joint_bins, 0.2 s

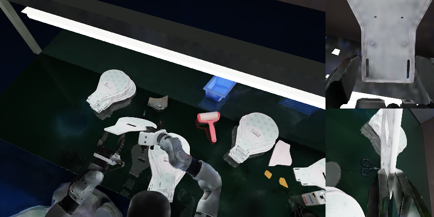R joints -98 -35 49 3 20 46 37, 391 68 276, 56 65 -52, 75 -11 66, 7. L joints 11 95 27 -35 74 12 -13, 332 181 347, 95 -29 12, 31 92 -25, 69. Camera 42 -18 1079, 49 3 -87, 8 -100 1

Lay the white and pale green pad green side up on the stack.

128 128 129 128 128 128 128 0 128 128 128 128 128 128 128 87
